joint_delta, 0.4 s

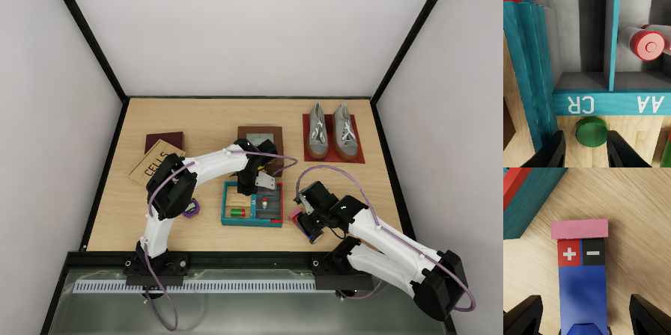R joints 40 49 30 -54 1 5, 134 -201 76, 25 17 -95, 58 -82 1, 62. L joints -50 119 92 -63 0 42, 250 5 66, 1 1 -100, -100 5 -1, 31. Camera -179 -1 961, 50 -1 -86, 0 -100 1

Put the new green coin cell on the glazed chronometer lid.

R500500500501500500501 L498500481515500498501
